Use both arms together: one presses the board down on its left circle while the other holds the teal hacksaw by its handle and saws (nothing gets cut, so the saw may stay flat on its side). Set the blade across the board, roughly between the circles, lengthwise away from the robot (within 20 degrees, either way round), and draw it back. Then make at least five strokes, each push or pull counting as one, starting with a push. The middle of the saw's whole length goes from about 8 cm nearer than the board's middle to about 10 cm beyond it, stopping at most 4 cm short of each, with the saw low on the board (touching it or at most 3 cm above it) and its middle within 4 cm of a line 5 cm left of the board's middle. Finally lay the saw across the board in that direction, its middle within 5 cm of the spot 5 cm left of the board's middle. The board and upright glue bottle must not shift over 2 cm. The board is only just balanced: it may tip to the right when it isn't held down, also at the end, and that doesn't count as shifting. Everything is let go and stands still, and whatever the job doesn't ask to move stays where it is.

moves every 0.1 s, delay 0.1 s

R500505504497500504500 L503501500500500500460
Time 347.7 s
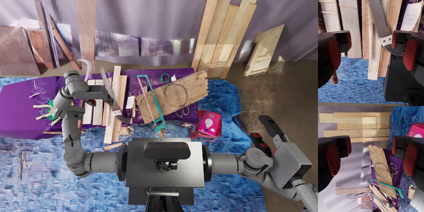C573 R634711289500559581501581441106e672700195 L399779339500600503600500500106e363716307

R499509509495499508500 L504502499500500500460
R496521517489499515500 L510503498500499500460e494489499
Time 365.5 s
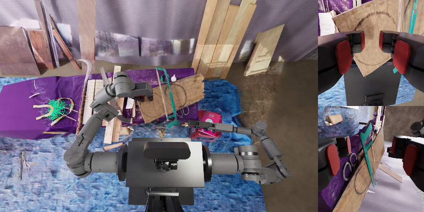C573 R562798308404521516477403493106e675741232 L476776351522597510598478499078e412718320

R502499500 L494479506500500500528e492477504
L497490503500500500513e492487503
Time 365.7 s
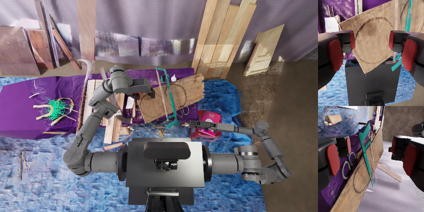C573 R562798308404521516477403493106e675741232 L475771352522597509598479498103e411714321

L499497501
hold
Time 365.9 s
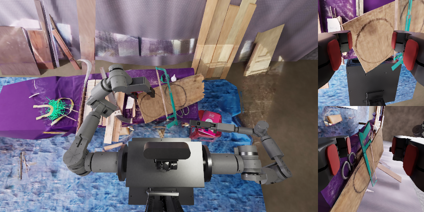C573 R562798308404521516477403493106e675741232 L474770353521597510598479499106e410712321

hold
hold
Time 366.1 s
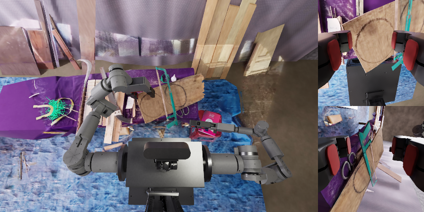C573 R563798308404521516477403493106e675741232 L474770353521597510598479499106e410712321

hold
hold
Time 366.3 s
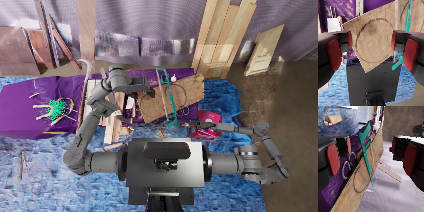C573 R563798308404521516477403493106e675741232 L474770353521597510598479499106e410712321

hold
hold
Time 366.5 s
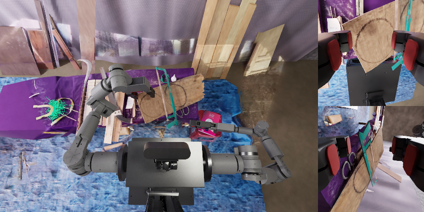C573 R563798308404521516477403493106e675741232 L474770353521597510598479499106e410712321

hold
hold
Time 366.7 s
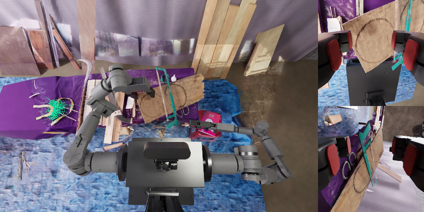C573 R563798308404521516477403493106e675741232 L474770353521597510598479499106e410712321

hold
hold
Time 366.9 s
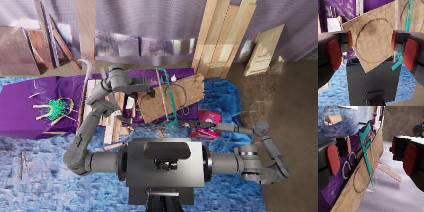C573 R563798308404521516477403493106e675741232 L474770353521597510598479499106e410712321

hold
hold
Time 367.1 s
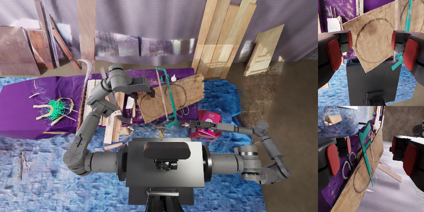C573 R563798308404521516477403493106e675741232 L474770353521597510598479499106e410712321

done
